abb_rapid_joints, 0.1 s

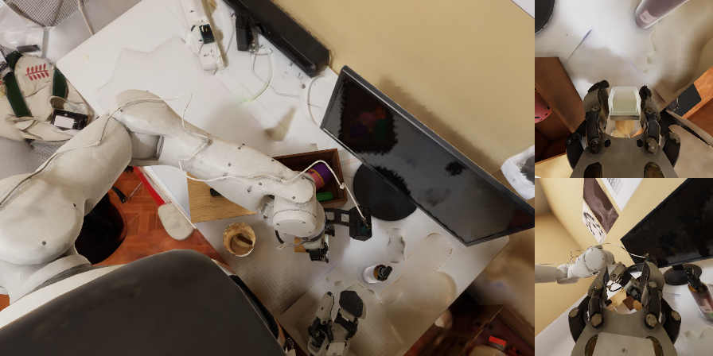R joints -82 -33 26 -113 -33 -9 -54, 308 -85 249, 73 57 38, 67 -48 -56, 57. L joints 35 -62 -14 -96 22 21 -59, 368 7 69, 12 -37 -92, -63 -75 22, 48. Camera 200 -2 1041, 17 22 -96, 79 -61 0
T_ROB_R: MoveAbsJ [-81.7,-33.5,25.7,-112.9,-32.5,-9.2,-54.2], vmax, fine, tool0;
T_ROB_R: g_MoveTo 56.7;
T_ROB_L: MoveAbsJ [34.6,-61.9,-14.1,-95.7,21.7,20.8,-59.0], vmax, fine, tool0;
T_ROB_L: g_MoveTo 48.3;

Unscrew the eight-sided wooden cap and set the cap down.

T_ROB_R: MoveAbsJ [-82.2,-30.9,26.8,-116.8,-25.8,-8.7,-51.6], vmax, fine, tool0;
T_ROB_R: g_MoveTo 56.1;
T_ROB_L: MoveAbsJ [36.4,-60.7,-18.4,-94.7,17.0,18.9,-59.0], vmax, fine, tool0;
T_ROB_L: g_MoveTo 4.5;
